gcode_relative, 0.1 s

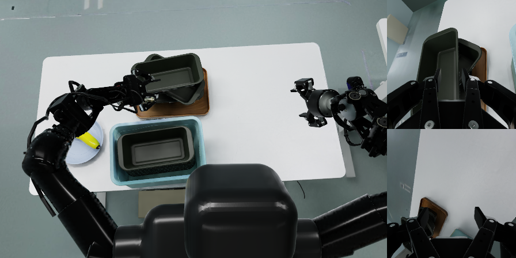R 400 -296 294, 42 19 -88, -83 -31 -47, 79. L 514 145 229, 43 -65 -62, -88 -14 -46, 39. Camera 6 41 1227, 33 -1 -94, -5 -100 -1

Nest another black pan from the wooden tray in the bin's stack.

T1 G91 G1 X0.0 Y0.0 Z0.0 A0.0 B0.0 C0.0 S79.9
T2 G91 G1 X-1.6 Y0.2 Z0.1 A0.0 B0.0 C0.0 S38.4
